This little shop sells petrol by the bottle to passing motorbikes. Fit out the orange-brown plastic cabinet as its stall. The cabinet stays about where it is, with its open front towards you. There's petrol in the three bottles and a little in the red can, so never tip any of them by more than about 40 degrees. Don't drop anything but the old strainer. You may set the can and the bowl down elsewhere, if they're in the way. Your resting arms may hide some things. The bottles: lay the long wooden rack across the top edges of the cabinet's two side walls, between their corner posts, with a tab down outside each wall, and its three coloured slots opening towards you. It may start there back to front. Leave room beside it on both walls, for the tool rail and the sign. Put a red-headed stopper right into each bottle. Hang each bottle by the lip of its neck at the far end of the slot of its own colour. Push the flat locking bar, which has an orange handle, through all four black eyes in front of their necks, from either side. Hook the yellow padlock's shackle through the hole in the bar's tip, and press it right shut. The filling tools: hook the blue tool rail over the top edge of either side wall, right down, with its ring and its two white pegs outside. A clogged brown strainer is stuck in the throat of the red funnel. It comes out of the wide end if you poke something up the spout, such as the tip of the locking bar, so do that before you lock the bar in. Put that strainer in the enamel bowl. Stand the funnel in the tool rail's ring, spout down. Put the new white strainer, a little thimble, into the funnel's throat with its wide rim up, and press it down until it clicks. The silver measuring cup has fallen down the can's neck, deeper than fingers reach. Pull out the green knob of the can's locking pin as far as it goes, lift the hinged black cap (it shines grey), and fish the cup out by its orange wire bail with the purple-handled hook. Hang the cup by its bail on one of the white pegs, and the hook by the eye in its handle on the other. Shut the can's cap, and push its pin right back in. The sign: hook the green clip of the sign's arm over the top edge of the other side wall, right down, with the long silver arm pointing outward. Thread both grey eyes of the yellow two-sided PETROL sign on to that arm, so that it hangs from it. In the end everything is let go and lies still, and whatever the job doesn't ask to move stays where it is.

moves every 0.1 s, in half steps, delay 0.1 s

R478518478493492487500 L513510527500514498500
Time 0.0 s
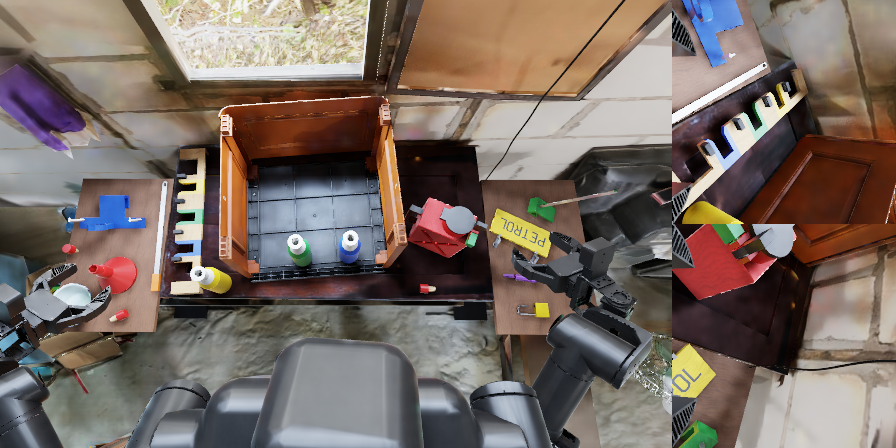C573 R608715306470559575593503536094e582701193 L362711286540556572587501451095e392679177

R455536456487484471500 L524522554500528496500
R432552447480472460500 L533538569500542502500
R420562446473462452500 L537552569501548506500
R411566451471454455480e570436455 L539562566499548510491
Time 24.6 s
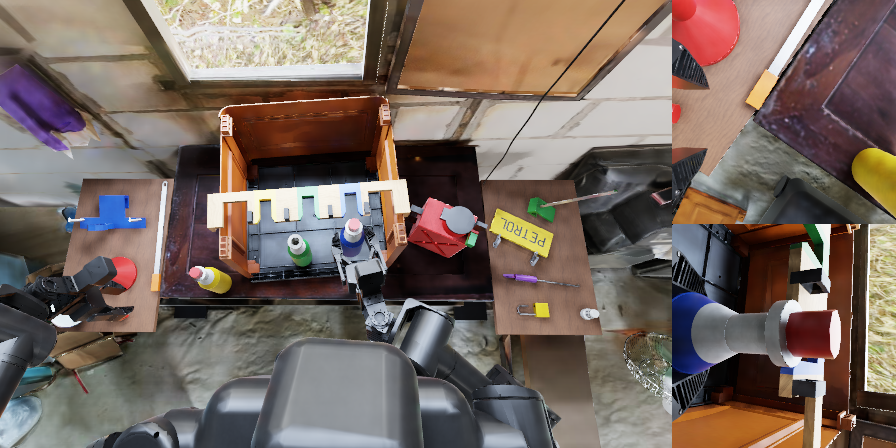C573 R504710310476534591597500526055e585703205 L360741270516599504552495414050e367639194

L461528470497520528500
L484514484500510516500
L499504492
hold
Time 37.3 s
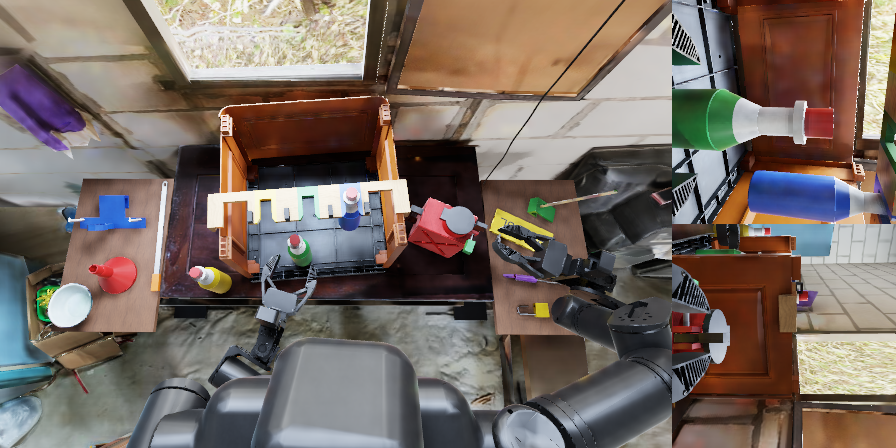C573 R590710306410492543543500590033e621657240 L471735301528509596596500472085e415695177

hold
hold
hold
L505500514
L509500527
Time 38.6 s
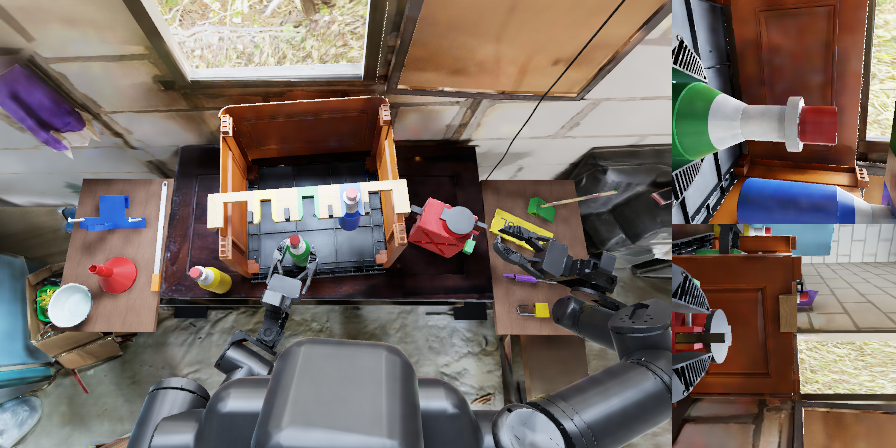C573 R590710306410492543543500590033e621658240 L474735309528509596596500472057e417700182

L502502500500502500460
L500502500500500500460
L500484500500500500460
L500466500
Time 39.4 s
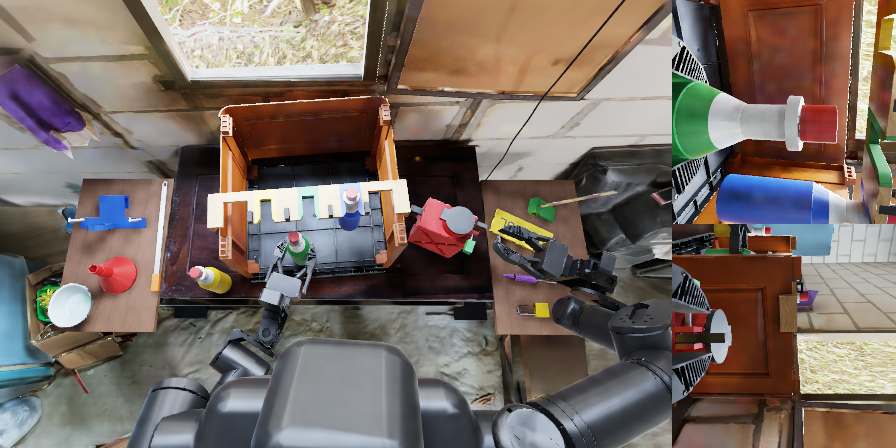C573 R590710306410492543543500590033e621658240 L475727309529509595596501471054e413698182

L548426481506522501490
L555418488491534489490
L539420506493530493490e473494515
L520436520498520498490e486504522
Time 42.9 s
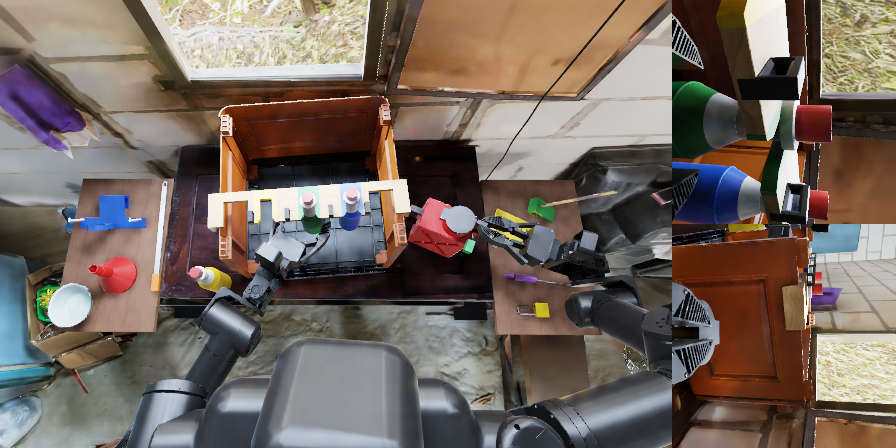C573 R579707312410509542542500591010e625647236 L485708324550508586586500450080e410702196

R491474509489500475490 L464506439
R489474509492500479490 L464504439e477462434
R487476509492500479490 L465514435496482496500e510466417
R485476510492500477490 L465522433495466492500
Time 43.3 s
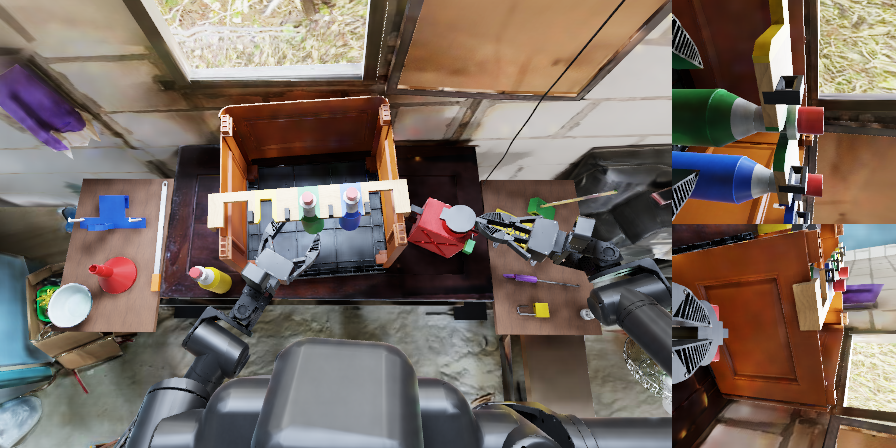C573 R578704313413529540542500591010e629640220 L478707314548507587588500452080e406696185

R481474510489500473490 L459540412491460491500
R479474510487500469490 L445548399489456493500
R477474510486500465490 L429564399486458499500
R475476511484498461490 L420570406482462504500
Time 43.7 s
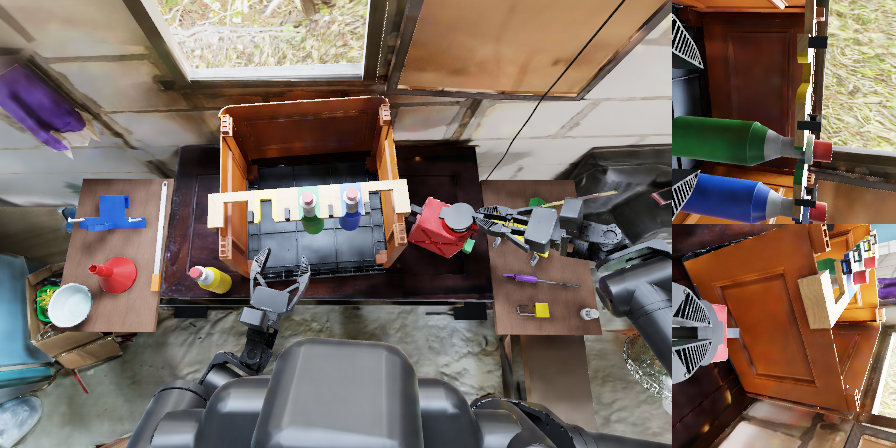C573 R575700314421550537543501590010e629640212 L467712298520507598598495480080e413686166

R471478513484498457490 L405572421479464508500
R465480516481498456490 L397570432477466510500
R461484516479498452490 L388568447477468510500
R461488516478498446490 L383570458479468508500
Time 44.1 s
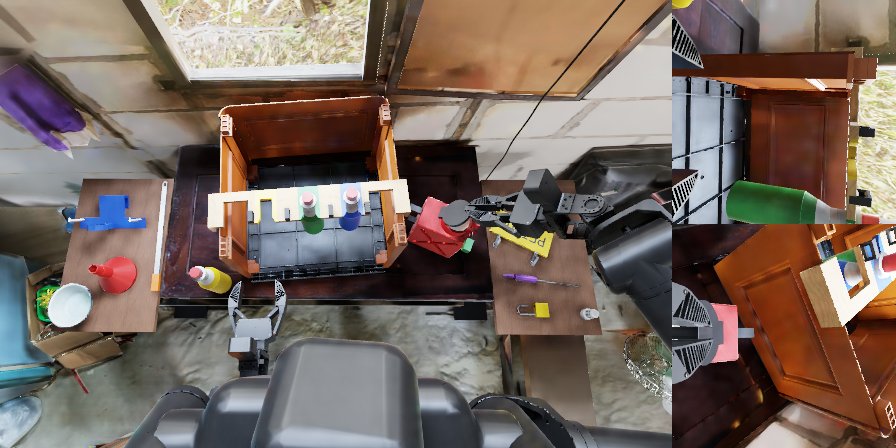C573 R570695317440575528543501590010e628635221 L447724283494520598600499506080e417676155

R457494516476498442490 L379568472480466504500e496492496
R458500518474498440490 L377568480482462500500e495506507
R460508518474498440490 L409550493488468497500
R462514518474498442490 L438538502493472495500
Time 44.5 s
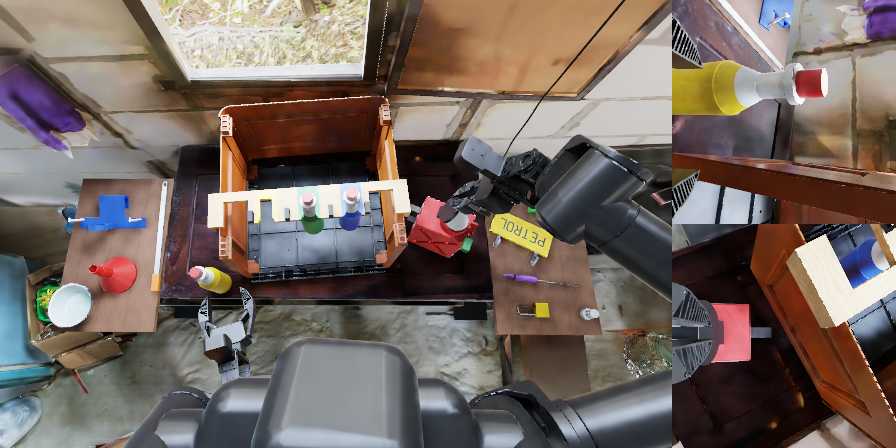C573 R561692321475596512543500590010e620621247 L424736278470532590595501531080e418674154

R464522518474500442490 L470520503498484496500
R500500500500500500490 L500500500500500500500
R500500500500500500490 L500500500500500500500
R528504495494512497490 L498504500
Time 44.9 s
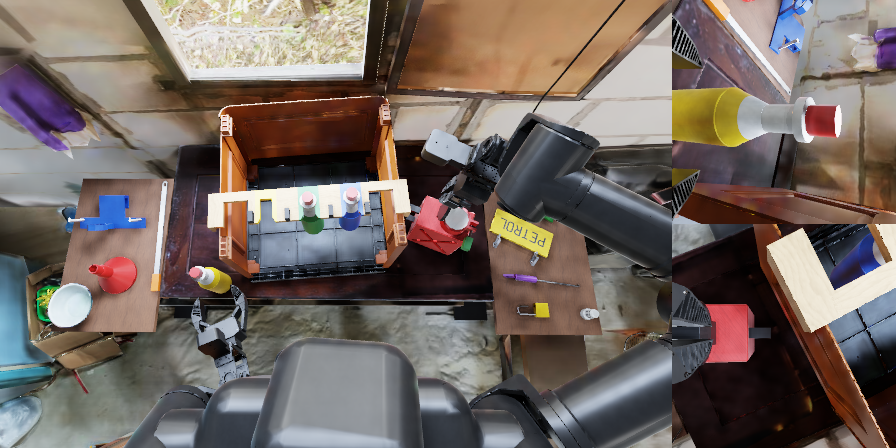C573 R559692322483598508542500591010e612615259 L419738279463533587592500539080e420677155

R494502501495500492490 L498508498
L498508496
L498508496
L500508496
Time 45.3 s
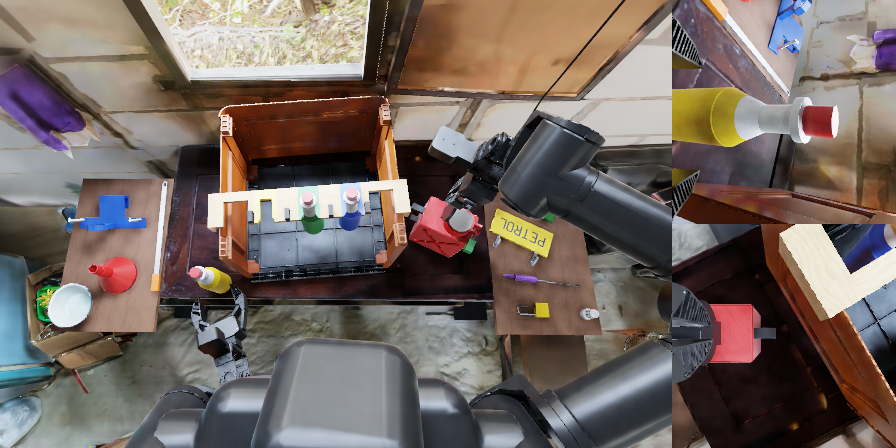C573 R560693322486599506545501589010e611615260 L418738280463533587592499539080e420677155

L500508496
R492500503495500490490 L497514492496500500500
R488500505492500483490 L495522488494498501500
R481504508487498473490 L495520490494498501500e469500511
R477506512484500465490 L497514494e461500514
R475508515482500462490e371446572 L504506500
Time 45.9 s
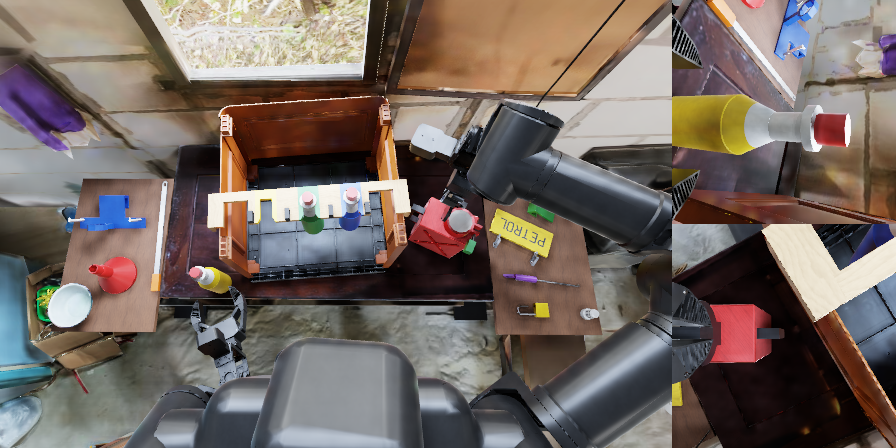C573 R557693323501600499544501590010e601611268 L417740279462534586591500541080e418677156

R477508514482500464490e361448558 L502508496
R487506511487500473490 L500508496
R495504509492502481490 L500508496e483498508
R501500506497502490522 L500508496e479498508
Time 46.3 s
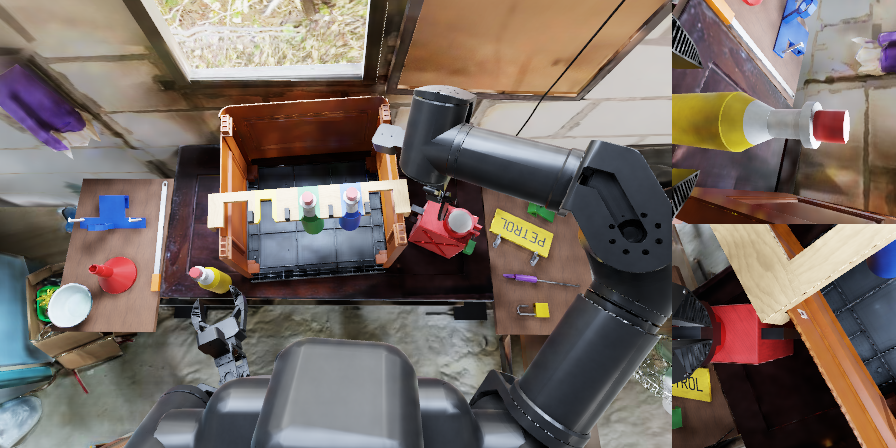C573 R553695325522597488544501590010e578603279 L418740279462534586591500540080e416677157

R504498504500500496522e474476497 L502506498
R504498504502500498519e481472492 L502508496
R509494509504500496508 L502508496
R501480506 L500508496
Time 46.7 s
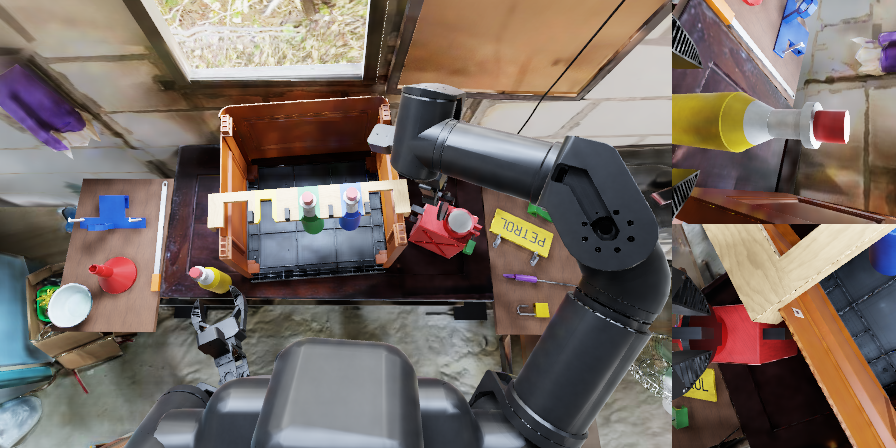C573 R552695325525596487544501590030e572600279 L418740279462534586592500540080e413677158

R495460509 L500506496
R491450513e472458483 L500506496
R491450513e470458481 L500506496
R524462500511496511500 L500506496
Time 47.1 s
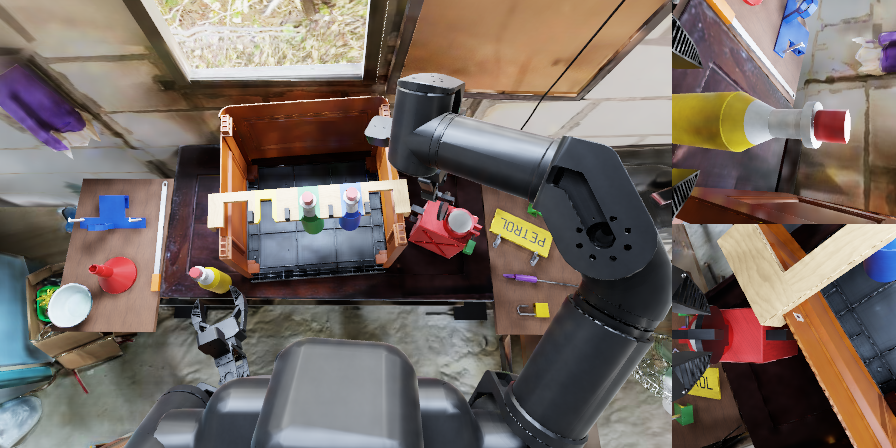C573 R550688326525596486544502590031e572595276 L418740279462534586592500540080e413677158

R551476489519492524500 L500506496
R579496464515500529508 L500506496e488500505
R585510451513504527508 L500506498e488500505
R593528444511508525515
